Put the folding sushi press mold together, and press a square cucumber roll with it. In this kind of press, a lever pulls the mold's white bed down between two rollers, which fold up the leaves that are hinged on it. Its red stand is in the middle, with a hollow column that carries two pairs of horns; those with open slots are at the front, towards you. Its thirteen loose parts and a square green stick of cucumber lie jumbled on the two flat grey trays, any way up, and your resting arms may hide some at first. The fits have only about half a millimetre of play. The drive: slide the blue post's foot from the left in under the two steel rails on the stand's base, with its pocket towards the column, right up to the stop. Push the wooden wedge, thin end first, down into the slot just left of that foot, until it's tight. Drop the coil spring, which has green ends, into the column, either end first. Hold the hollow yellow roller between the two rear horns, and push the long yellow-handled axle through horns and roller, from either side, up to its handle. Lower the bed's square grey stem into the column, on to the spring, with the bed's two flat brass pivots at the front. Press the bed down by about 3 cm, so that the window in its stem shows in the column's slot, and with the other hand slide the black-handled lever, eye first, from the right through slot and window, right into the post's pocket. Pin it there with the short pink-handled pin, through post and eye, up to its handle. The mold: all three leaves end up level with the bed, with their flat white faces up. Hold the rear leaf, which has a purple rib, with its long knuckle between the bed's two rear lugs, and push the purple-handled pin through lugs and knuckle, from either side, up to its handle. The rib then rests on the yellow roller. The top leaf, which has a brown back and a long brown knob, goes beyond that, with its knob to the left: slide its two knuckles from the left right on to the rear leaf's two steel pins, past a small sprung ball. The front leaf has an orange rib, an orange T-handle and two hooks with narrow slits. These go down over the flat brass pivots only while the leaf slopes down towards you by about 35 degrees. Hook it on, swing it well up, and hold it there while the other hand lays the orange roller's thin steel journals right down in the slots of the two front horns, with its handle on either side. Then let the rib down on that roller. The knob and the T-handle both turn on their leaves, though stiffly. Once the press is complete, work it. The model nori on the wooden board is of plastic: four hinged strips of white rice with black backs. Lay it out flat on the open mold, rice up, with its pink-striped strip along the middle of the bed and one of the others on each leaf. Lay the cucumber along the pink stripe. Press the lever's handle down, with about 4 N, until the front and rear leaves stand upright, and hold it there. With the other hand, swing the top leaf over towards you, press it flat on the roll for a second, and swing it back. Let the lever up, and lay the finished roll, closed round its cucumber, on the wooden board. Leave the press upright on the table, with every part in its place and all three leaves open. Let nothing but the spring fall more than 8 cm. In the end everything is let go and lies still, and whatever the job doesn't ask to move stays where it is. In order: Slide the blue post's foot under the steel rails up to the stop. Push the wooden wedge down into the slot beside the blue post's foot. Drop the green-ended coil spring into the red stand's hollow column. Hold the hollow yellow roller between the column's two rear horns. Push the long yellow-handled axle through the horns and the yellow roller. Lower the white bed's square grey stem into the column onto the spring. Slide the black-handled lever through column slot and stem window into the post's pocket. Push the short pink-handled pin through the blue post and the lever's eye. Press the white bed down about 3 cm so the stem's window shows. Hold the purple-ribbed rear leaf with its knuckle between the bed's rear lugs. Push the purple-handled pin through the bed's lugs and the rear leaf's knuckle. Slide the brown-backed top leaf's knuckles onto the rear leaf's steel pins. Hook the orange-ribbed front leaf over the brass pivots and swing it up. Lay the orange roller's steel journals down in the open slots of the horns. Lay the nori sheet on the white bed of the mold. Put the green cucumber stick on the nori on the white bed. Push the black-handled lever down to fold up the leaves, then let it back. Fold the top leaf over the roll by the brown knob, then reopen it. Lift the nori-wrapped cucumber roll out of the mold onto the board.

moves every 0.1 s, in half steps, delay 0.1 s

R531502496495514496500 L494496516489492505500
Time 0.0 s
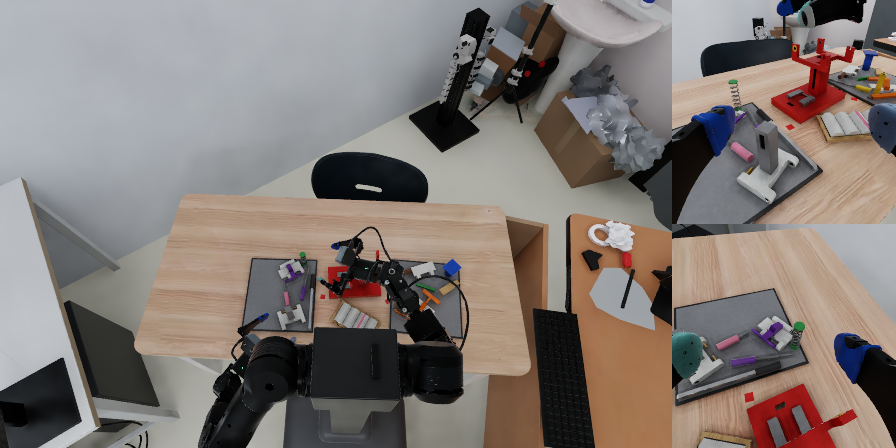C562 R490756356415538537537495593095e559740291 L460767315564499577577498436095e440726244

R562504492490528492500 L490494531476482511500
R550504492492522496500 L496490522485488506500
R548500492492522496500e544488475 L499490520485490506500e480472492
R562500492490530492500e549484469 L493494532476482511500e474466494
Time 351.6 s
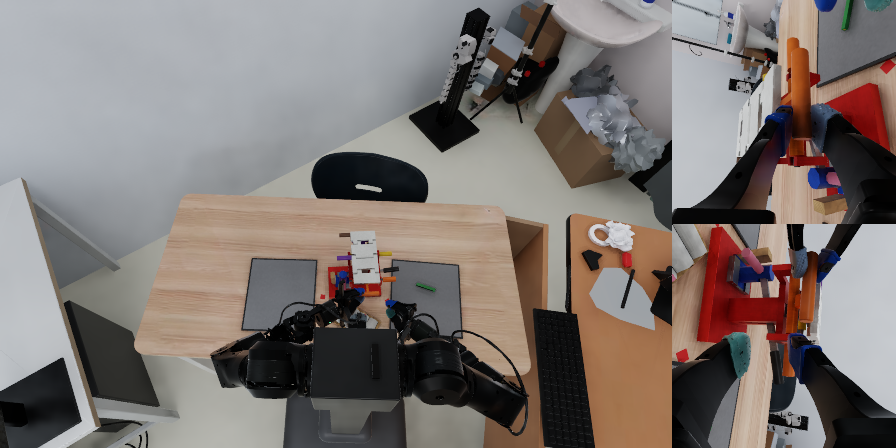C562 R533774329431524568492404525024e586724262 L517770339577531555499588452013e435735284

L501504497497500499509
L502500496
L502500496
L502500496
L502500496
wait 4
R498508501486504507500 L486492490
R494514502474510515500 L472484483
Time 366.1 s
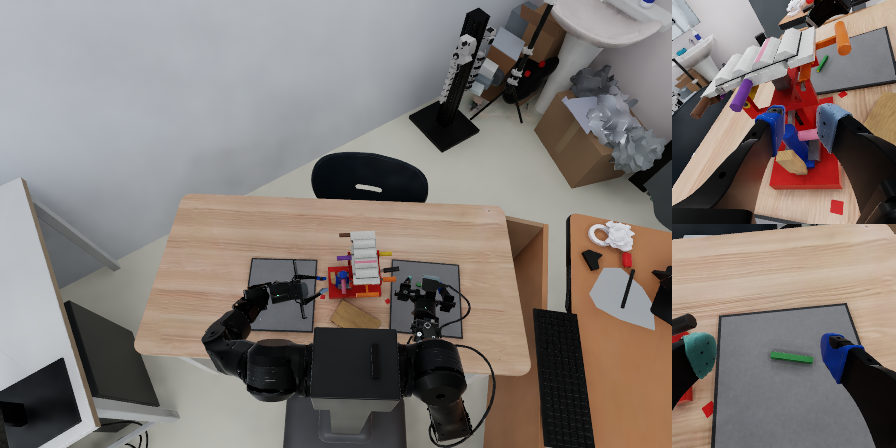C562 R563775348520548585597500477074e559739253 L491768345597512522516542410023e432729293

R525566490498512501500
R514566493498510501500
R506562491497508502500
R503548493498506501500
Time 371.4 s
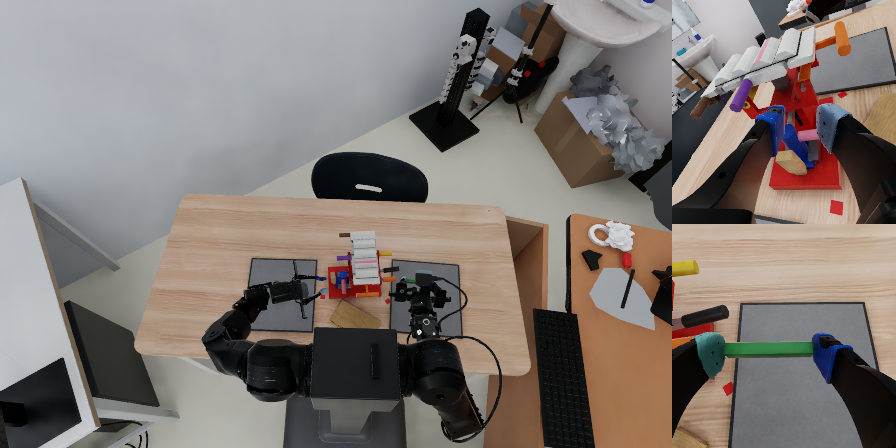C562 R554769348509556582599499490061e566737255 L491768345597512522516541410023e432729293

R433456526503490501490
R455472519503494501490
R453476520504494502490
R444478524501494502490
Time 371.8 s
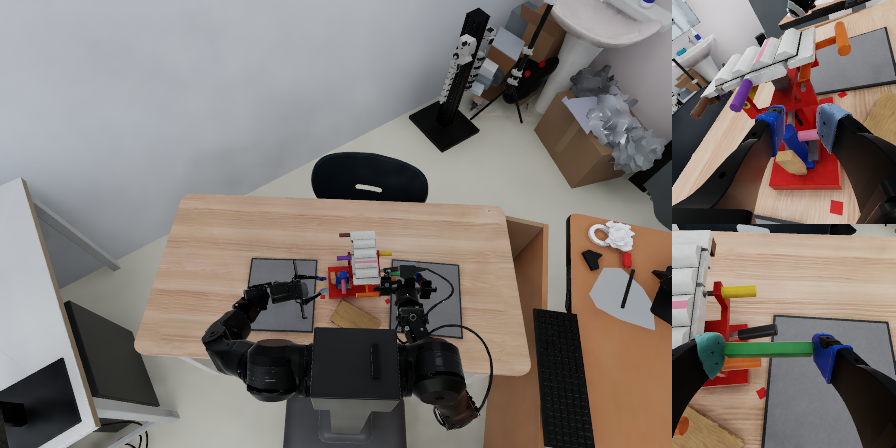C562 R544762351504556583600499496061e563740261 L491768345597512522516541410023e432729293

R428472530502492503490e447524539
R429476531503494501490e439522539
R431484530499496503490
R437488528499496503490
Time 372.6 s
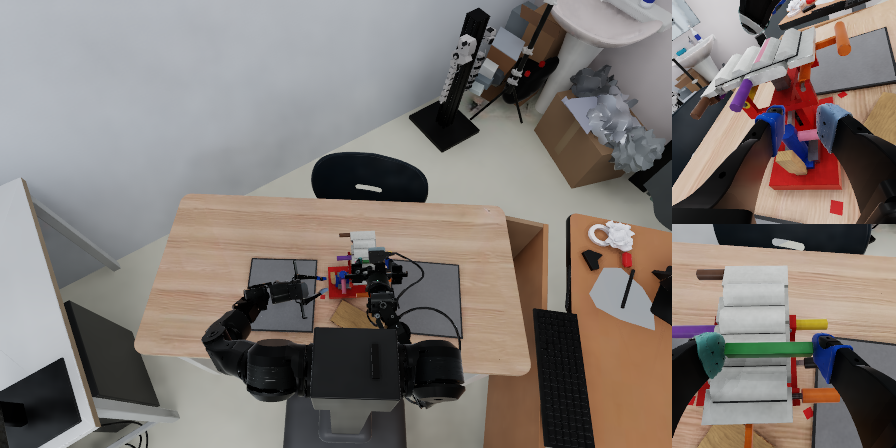C562 R523757360498556583600500502061e550745272 L491768345597512522516541410023e432729293

R473498514
R487506509
R495512503
R499514503
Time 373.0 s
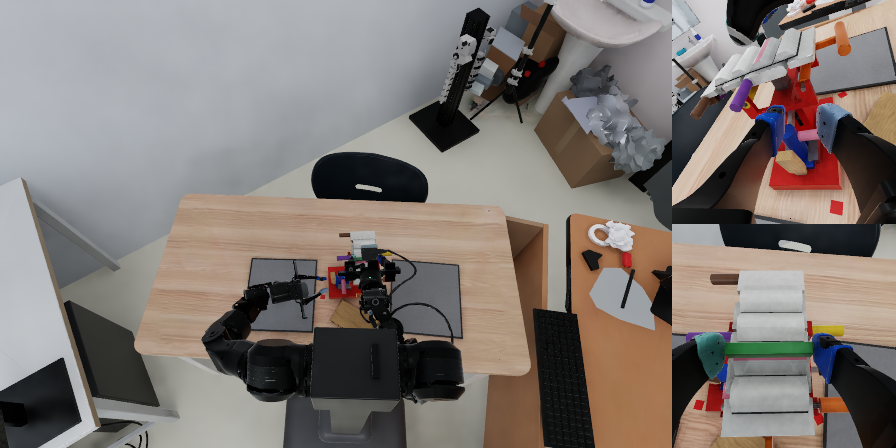C562 R519757361498555583600499503061e548745275 L491768345597512522516541410023e432729293

R501516502
R502520499
R502518499
R500510500
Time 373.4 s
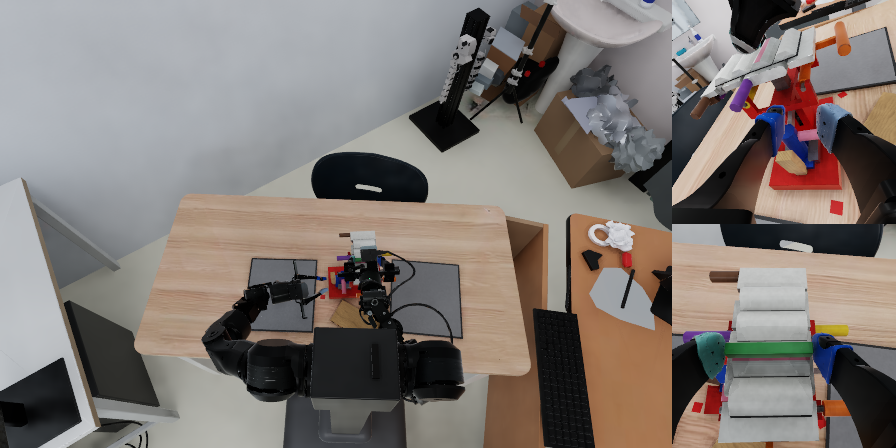C562 R519759362498555584600500503061e548745274 L491768345597512522516541410023e432729293

R501504502
hold
hold
hold
hold
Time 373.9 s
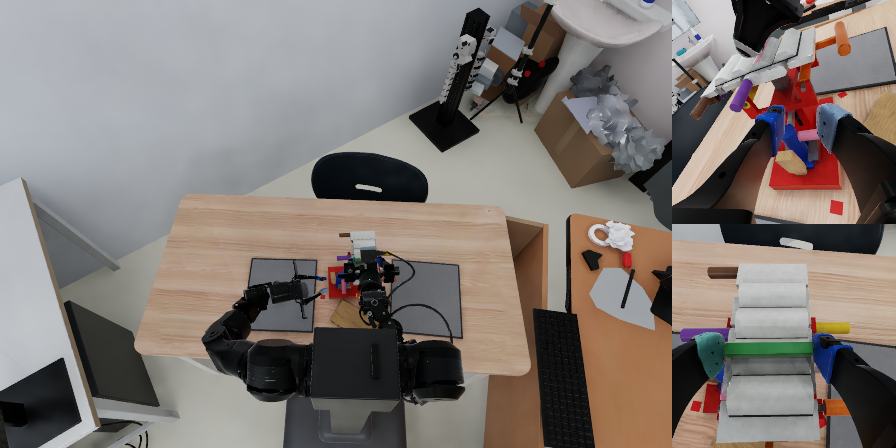C562 R519760362498555583600500503061e548745274 L491768345597512522516541410023e432729293

hold
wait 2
R498502501
R498504504499500503490
R496506505
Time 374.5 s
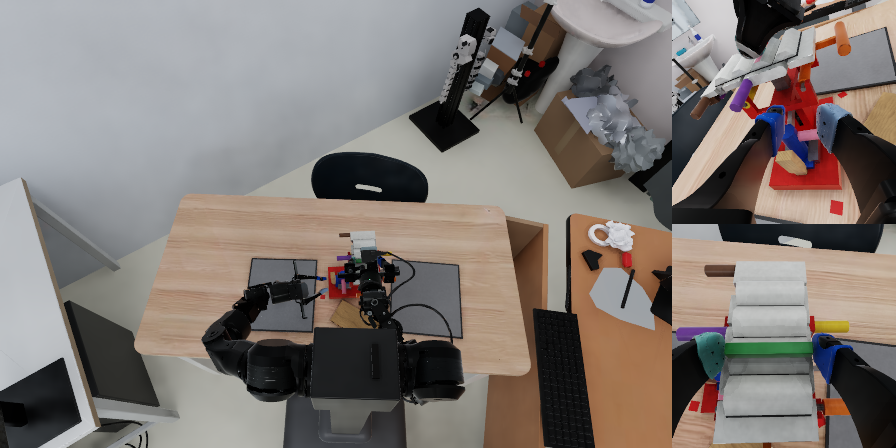C562 R519761362498556583600500503061e548745274 L491768345597512522516541410023e432729293

R498506504
R497502502
R497498502
R497498502
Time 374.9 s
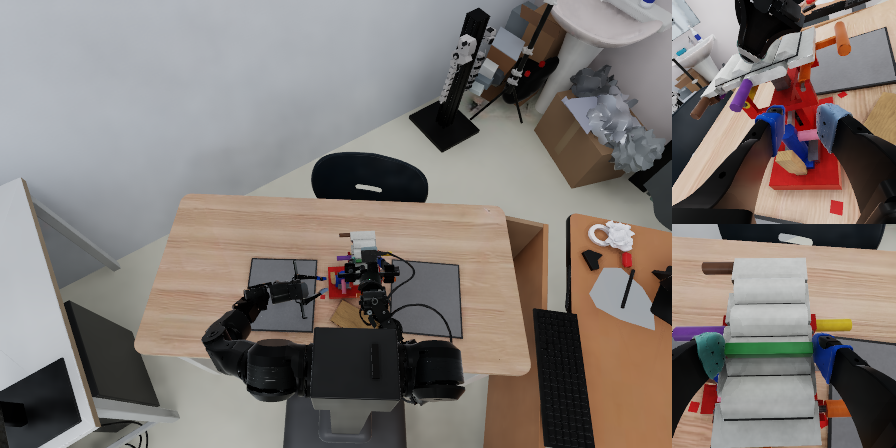C562 R519762362498556583600500502061e547745274 L491768345597512522516541410023e432729293

R497498502
R497498502
R498496501
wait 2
R500500500
hold
R500500500500500500514
R500500500500500500512
R500500500500500500510
hold
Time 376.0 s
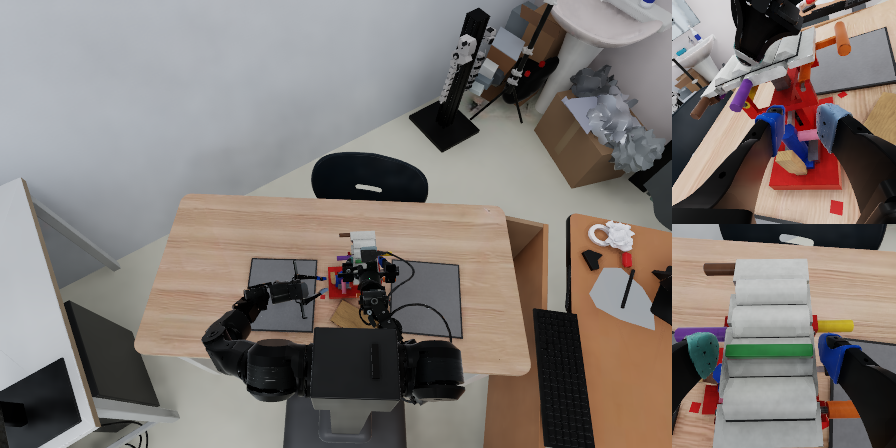C562 R519762362498556583600501502071e547745274 L491768345597512522516541410023e432729293

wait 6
R501492484 L507482524513500508500
R501482470 L516466548526500516500
R501486470 L513462544523500513500
R507488464492500506500 L516462545525500515500
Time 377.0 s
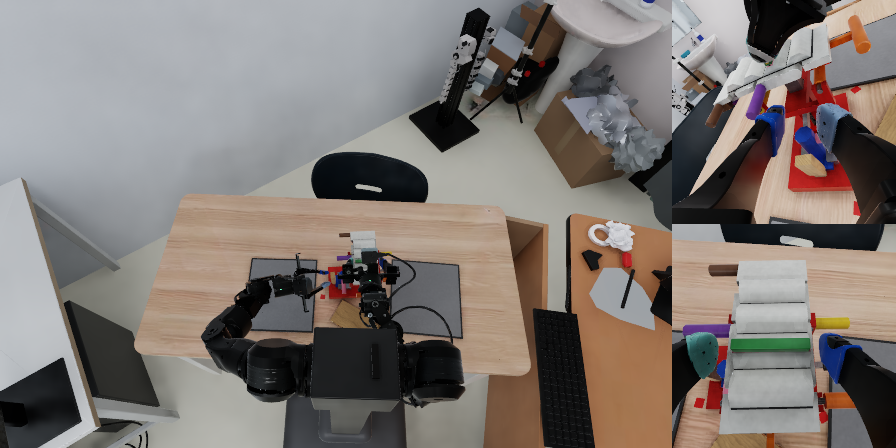C562 R519759360497555583600501502072e548745272 L493764350596515524513550414023e432728295

R513484455485502513500 L521464551528502520500
R510484469491502511500 L517464539522502511500
R516492477486504515460 L515466540522500511500
R521502474476504521460 L517468549527500518500
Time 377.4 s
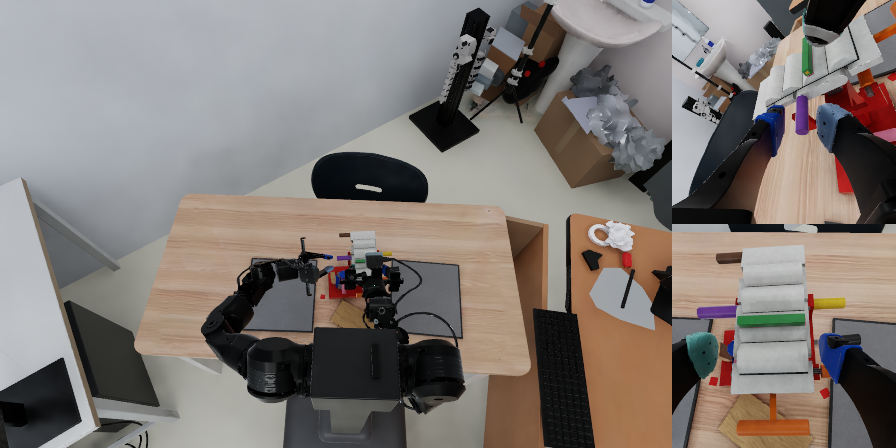C562 R520757353493562578600509502065e549745269 L495759358594522526507563423023e432725299

R519496485486504515460 L517468539522502511500
R521496488486504515469 L510480515508502502500
R520500484479504522482
R528500488477506523494
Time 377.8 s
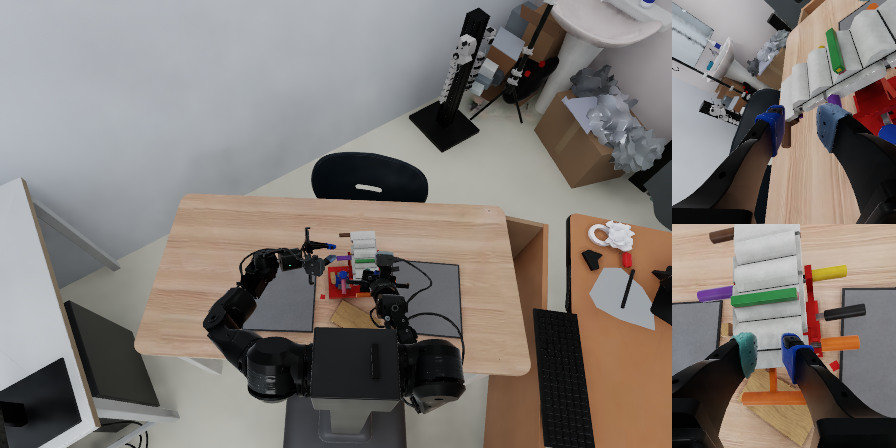C562 R523757349485571569597523497012e550745269 L498754364592525529502572430023e433724302

R526500492477506523500
R530506499475508524500
R530510501474508525500
R532518507473506524500
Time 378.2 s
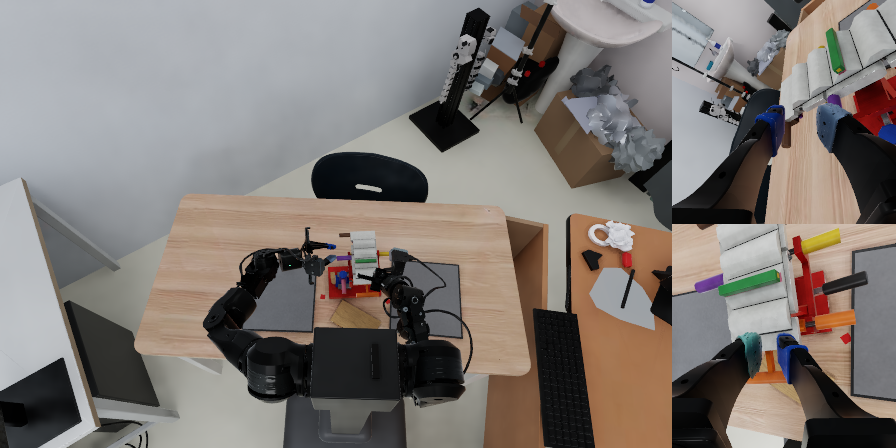C562 R527758347473578556591540488008e551745272 L498754364592525529502572430023e433724302

R530520511474506525500
R530524519474508525500e532492536
R530528523473508524500e539490539
R534532528471506522500
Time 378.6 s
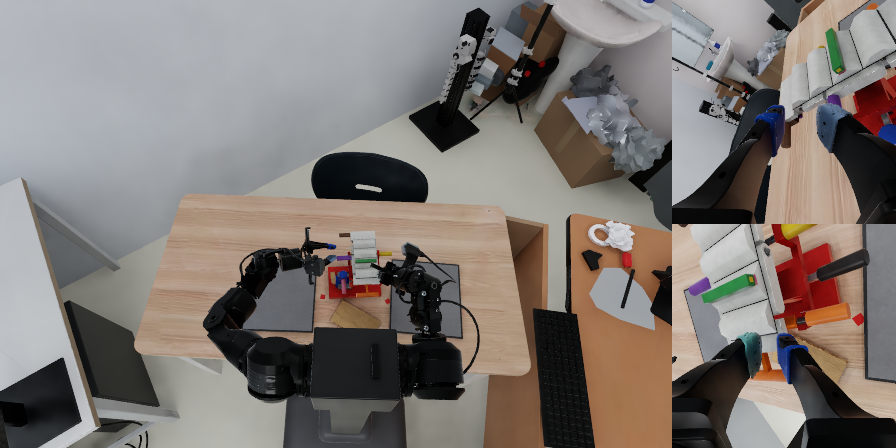C562 R531761350458581542581554477008e554744279 L498754364592525529502572430023e433724302

R530532530471506525500
R529532531474506522500
R524528527479506519500e533480538
R517524522482506517500e538480530
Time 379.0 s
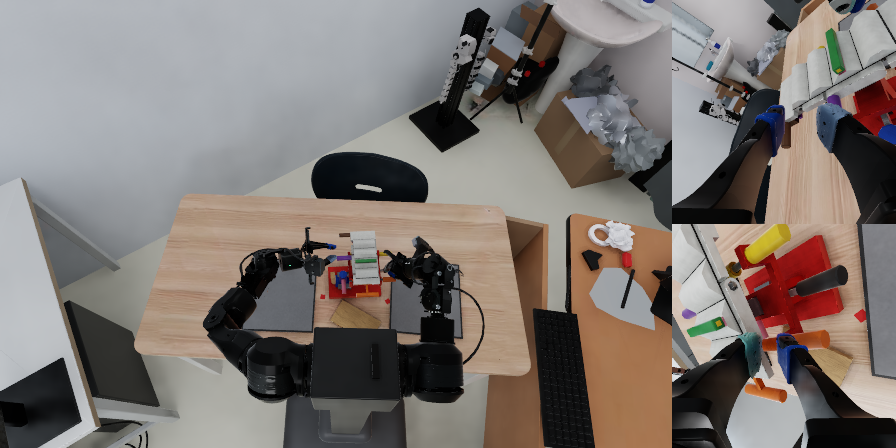C562 R536767356445579529570562465008e557742288 L498754364593525529502572430023e433724302

R517520510486502505500
R508520504492500503500
R505518504495500503500
R504520502495502503500e519492504
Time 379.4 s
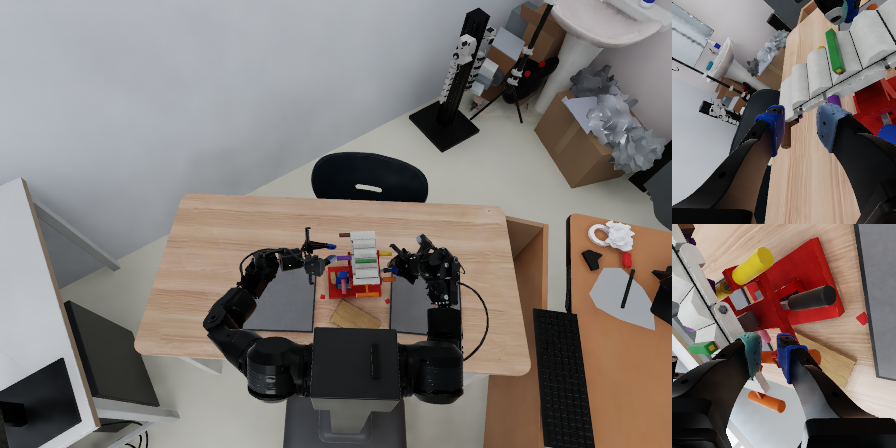C562 R538770358441577524566563459008e562739292 L498754364593525529502572430023e433724302

R503516505495502503500e522490504
R508522502494500499500
R507520503496500501500
R501516502497500502500
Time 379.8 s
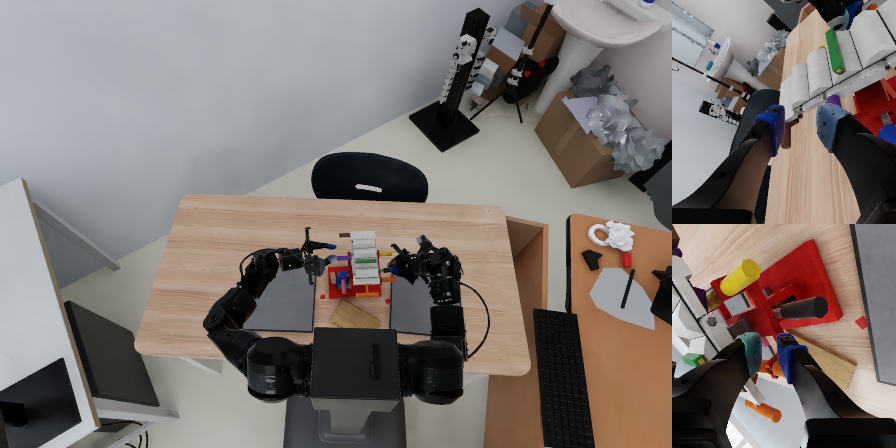C562 R538773359439576523564564457008e564738293 L498754364593525529502572430023e433724302

R500510500
R499504498e513494501
Re513494501
R506506498
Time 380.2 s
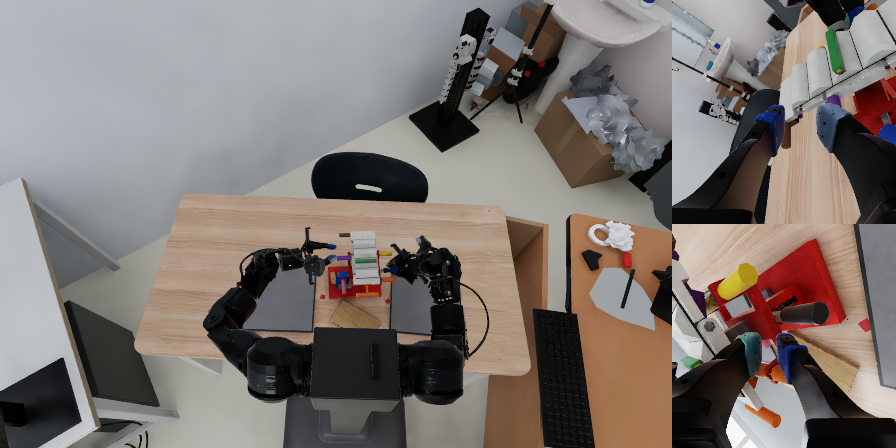C562 R538774360438575523563565457008e564737293 L498754364593525529502572430023e433724302

R504504499
R503504498
hold
hold
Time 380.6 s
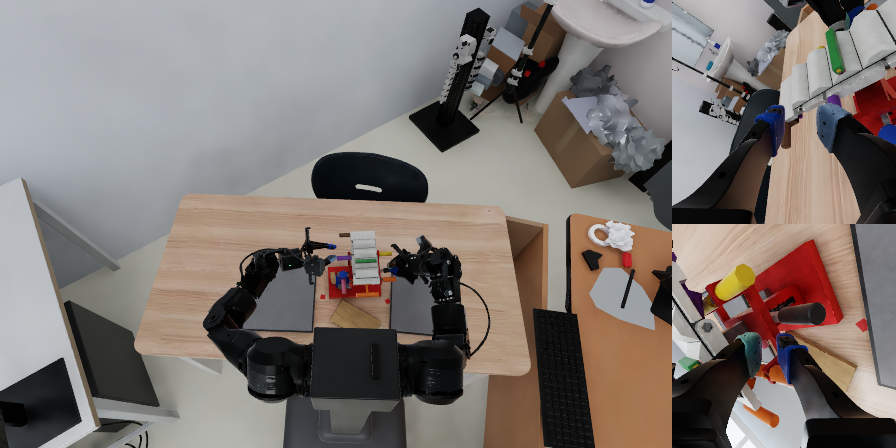C562 R538774360438575523563565457008e565737294 L498754364593525529502572430023e433724302

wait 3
R502512499499500498500
R503524498498500497500
R503532498
R506536498497500499500
R504538499
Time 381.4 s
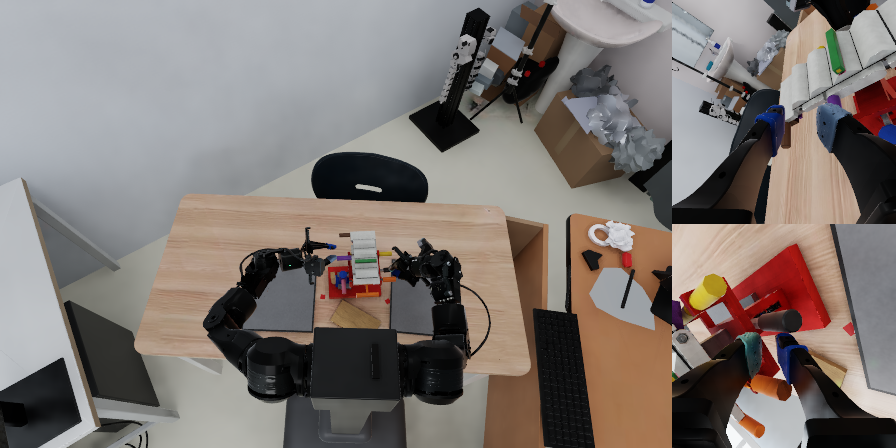C562 R540779359440577521564563456008e565737294 L498754364593525529502572430023e433724302

R506540505
R505542507
R505540507
R503538508
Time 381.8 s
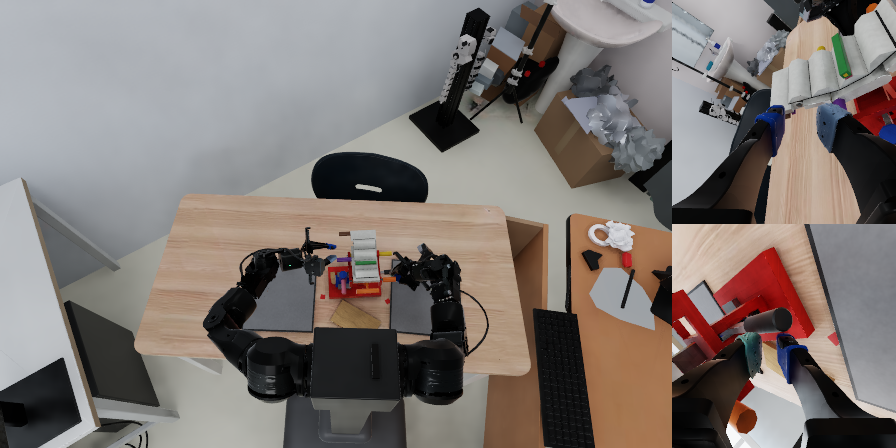C562 R541787358439577520564562455008e564737295 L498754364593525529502572430023e433724302

R501534509
R501526509
R500522507
R497518507
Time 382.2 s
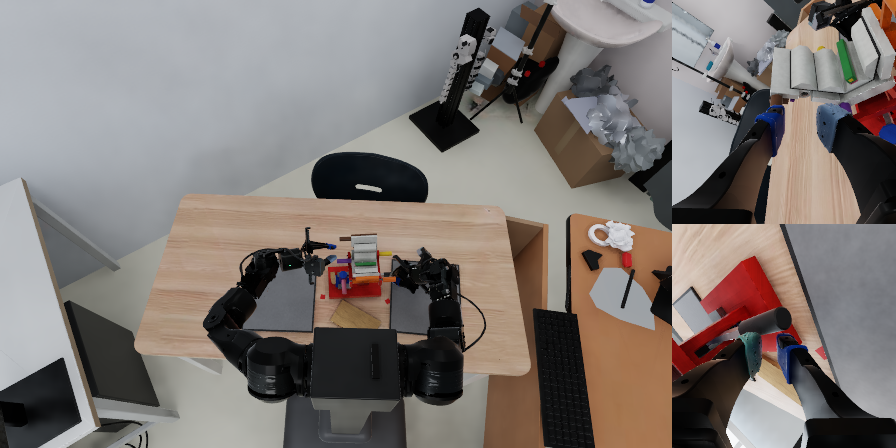C562 R542793359439577520564563455008e563736298 L498754364593525529502572430023e433724302

R497516507
R496514505
R496514505
R496514505
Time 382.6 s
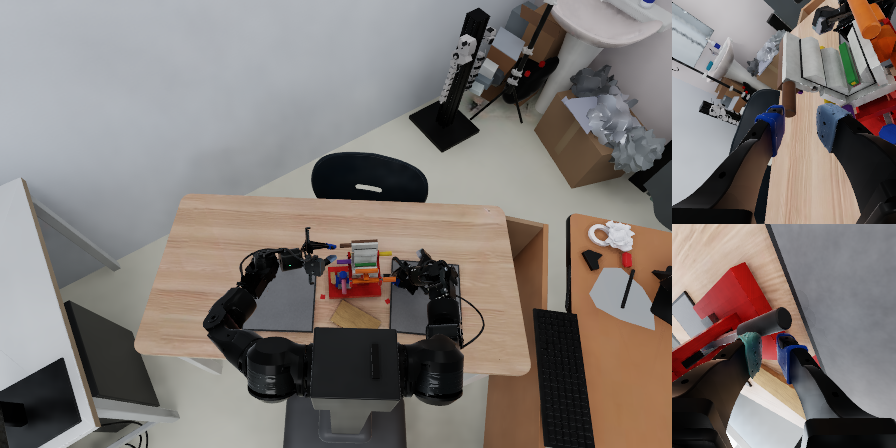C562 R542796359440577521564562455008e562736299 L498754364593525529502572430023e433724302

R495510503
R495504503
R495500503
R495500503
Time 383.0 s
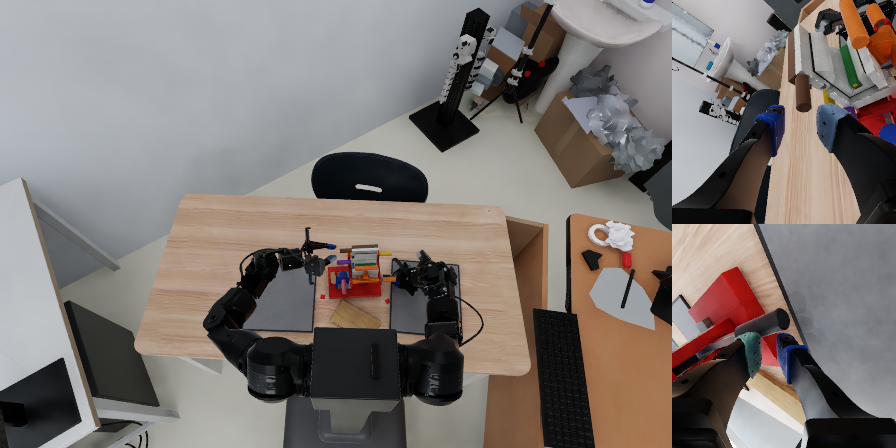C562 R542798359440577521564562454008e561735300 L498754364593525529502572430023e433724302

R493498505
R493498505
R495498503
R495498503
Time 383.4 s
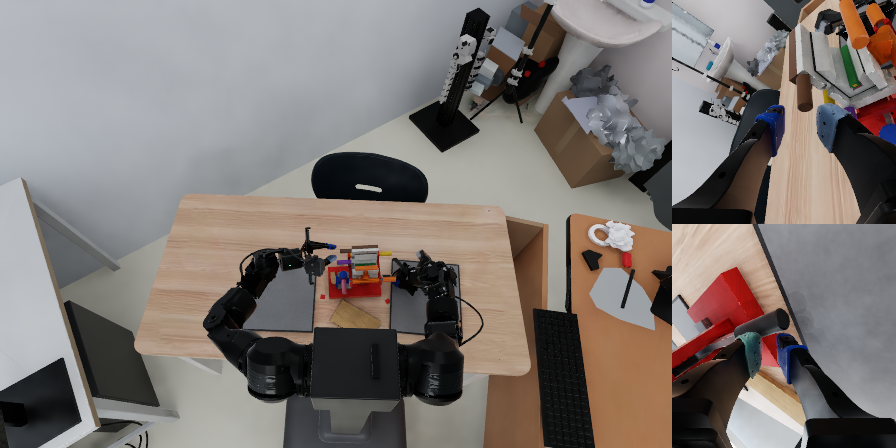C562 R542798359440578521564562455008e561735301 L498754364593525529502572430023e433724302

R497498502
R497498502
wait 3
L511510502
L523518506498498501500
L532518507
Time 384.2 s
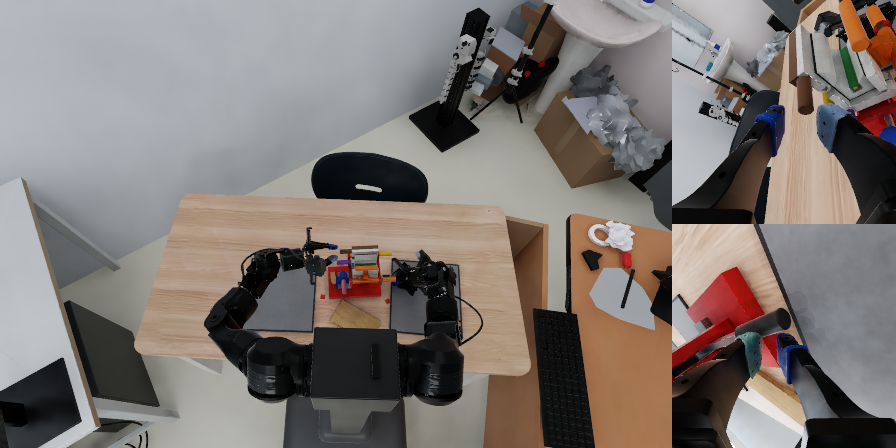C562 R542798359440578521564562455008e561735301 L499755364593525528502571430023e434725303

L531512510
L521510495
L511510480
L506514469
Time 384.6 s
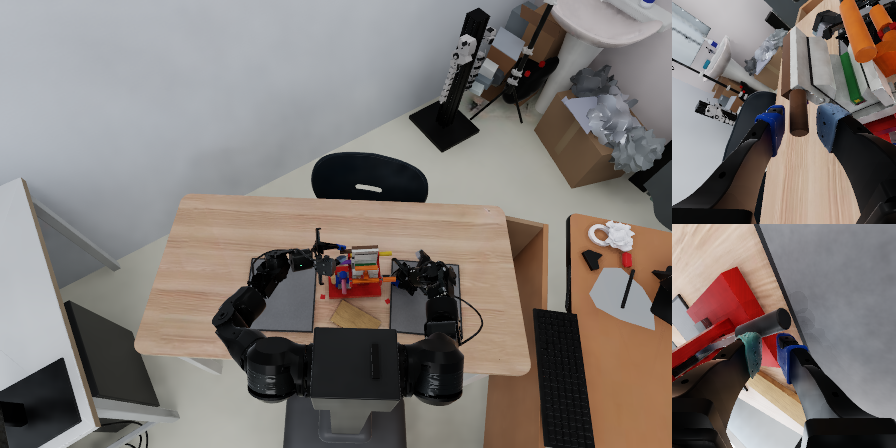C562 R542798359440578521564562455008e561735301 L505757364592526529502571430023e437727304

L502526464
L500522476
L499526481
L498522487
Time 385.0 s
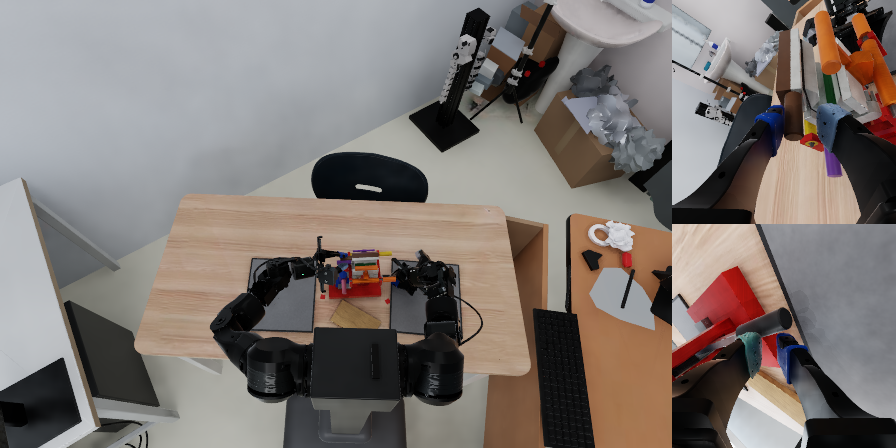C562 R541798359440577521564562455008e561735301 L506760360592525529503572430023e436728301

L498524487498502501477
L498522489498500501477
L498518494498500501489
L498518494498500501488
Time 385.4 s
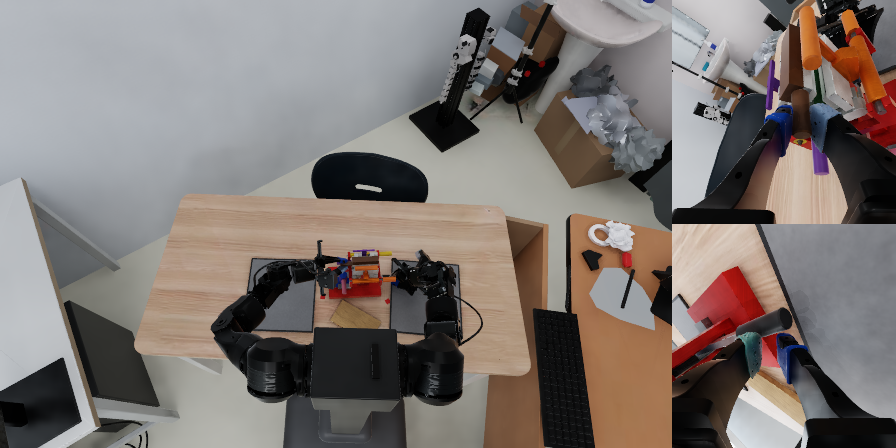C562 R541798359440577521564562455008e561735301 L506763358592525529503572430012e436729300

L497520495498500504488
L497522495
L495518496
L495518496496498505490
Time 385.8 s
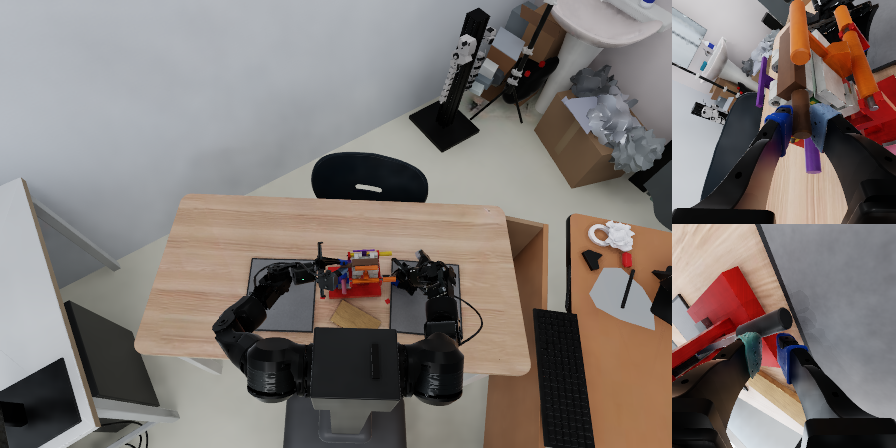C562 R541798359440577521564562455008e561735301 L506765358592526529502572430012e437729300

L494518495496498505490
L495516496
L495516496
L495516496
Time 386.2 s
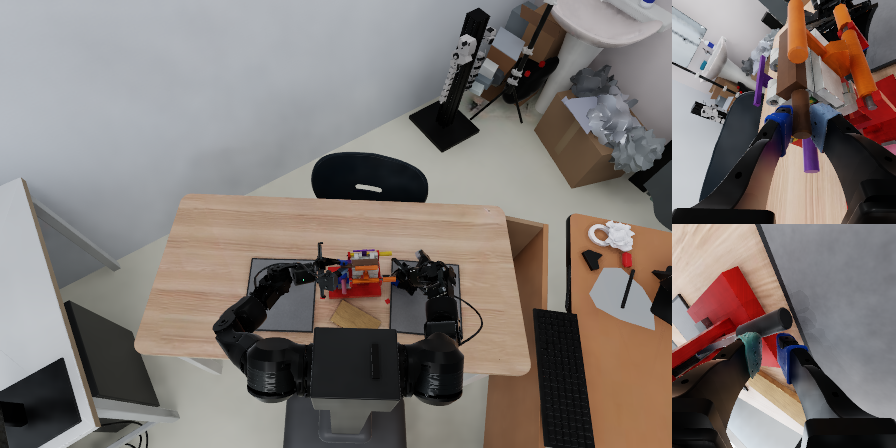C562 R541798359440577521564562455008e561735301 L506765358592526529502571430012e437730300

L495516496
L495516496
L495516496
L495516496
L495514496
L495514496
L495512496
L495512496
L498512497
L498510497
L498510497
L498510497
L498510497
L496510498
L498510497
L498510497
L496510498
L496508498
L496508498
L496508498
L498498501501500502490
L499486506503500498490
L499482506
L499476506
L500468510502500496507
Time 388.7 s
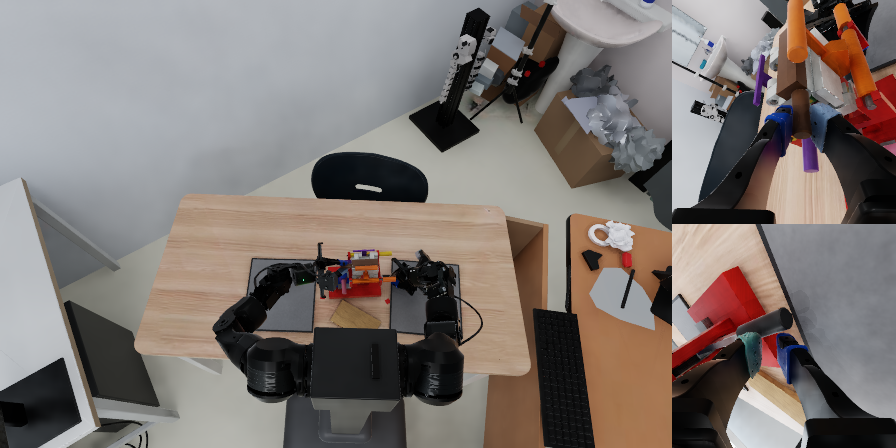C562 R541798359440577521564562455008e561735301 L506765358592526529502571430012e437730300

L500460514
L500456522504500495500
L501450526505500494500
L503448532509502492500
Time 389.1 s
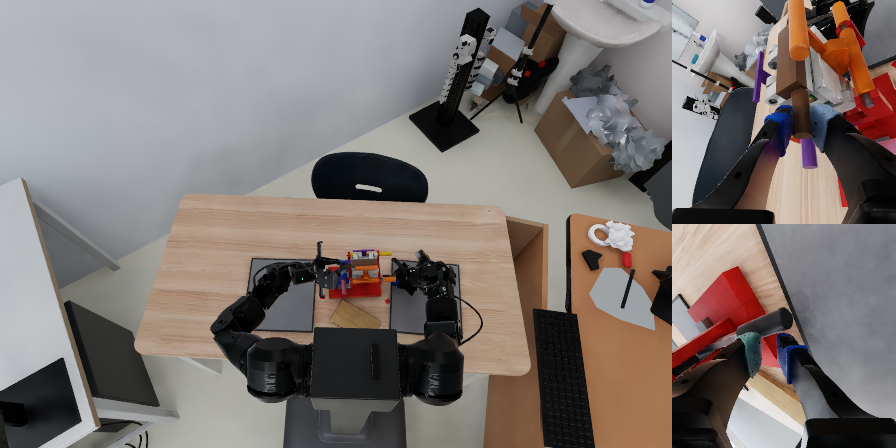C562 R541798359440577521564562455008e561735301 L505765358591530528500568427012e436729300

L506444537510500490500
L505448540510498490500
L505452543512498489500
L504452545515496490500
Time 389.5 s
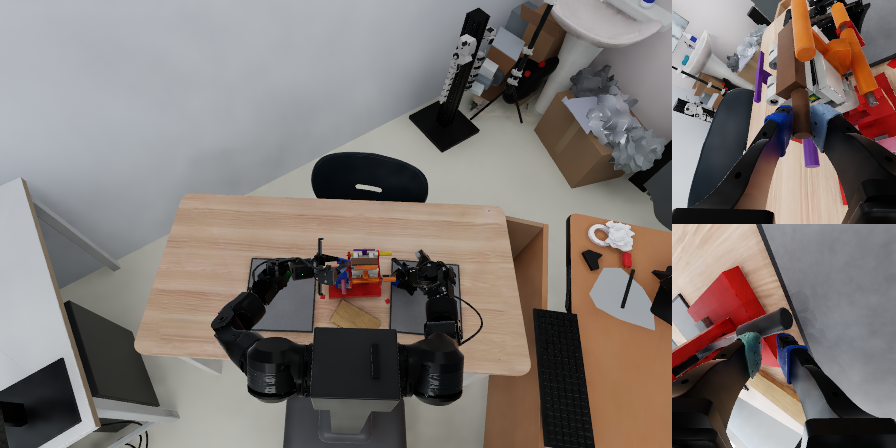C562 R541798359440577521564562455008e561735301 L505764359591532525497566425013e437728302

L504452545515496490500
L504452545512496489500
L504452541512496489500
L504452534515494490500
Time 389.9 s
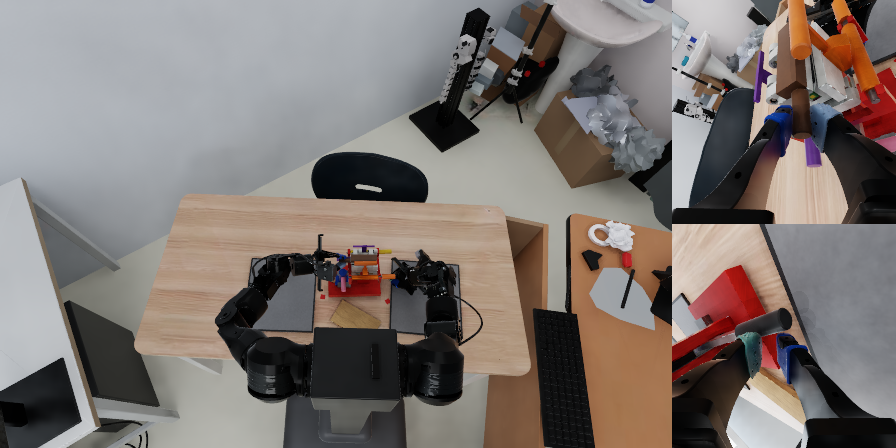C562 R541798359439577521564563455008e561735301 L505764362592532524496566425013e438728304

L505452528515496490514
L505452528515496490510
L508450526513496487500
L509450523513498487500
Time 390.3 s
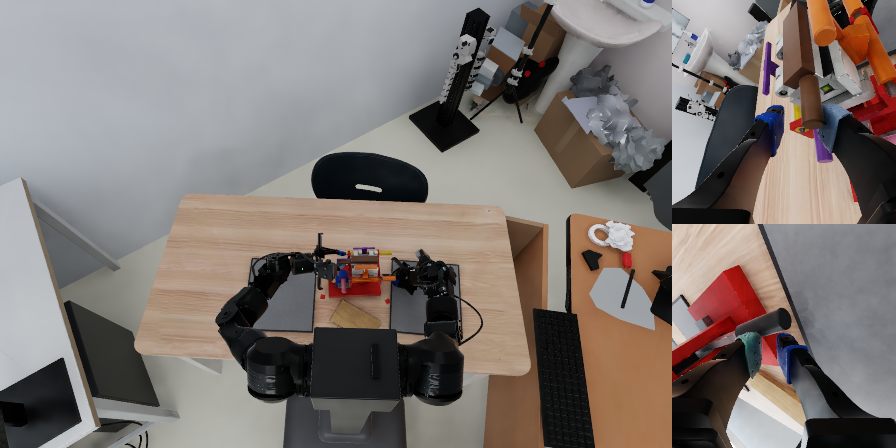C562 R541798360440577521564562455008e561735301 L504764364591532527498568427024e439728305

L508466512509500492500
R498502497 L506486498
L505494497
L502496499
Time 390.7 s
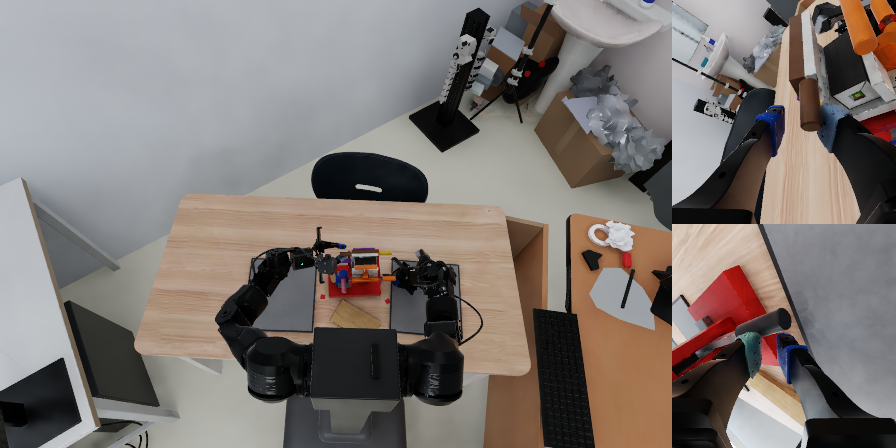C562 R541798360440577521564562455008e561735301 L505759366592527529501571430023e439727305

hold
hold
hold
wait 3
L500500490499502498487
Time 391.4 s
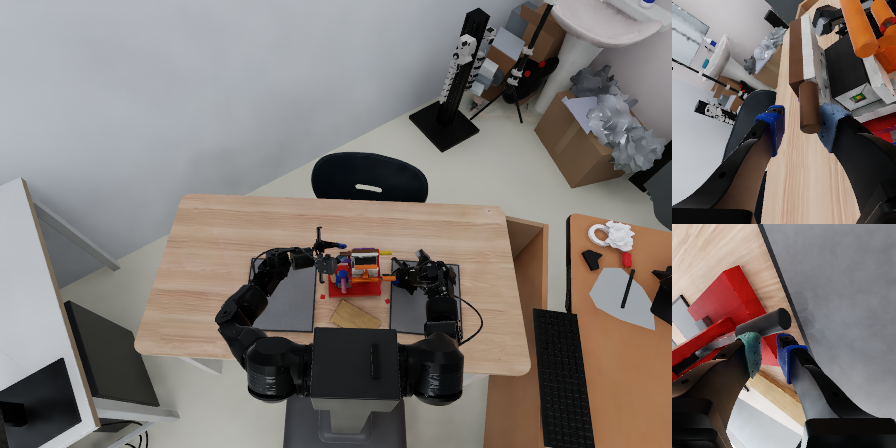C562 R541798360440577521564562455008e561735301 L505758366592527529502571430023e438727305

L499498481501502497487
L497498485501500497493
L497504492
hold
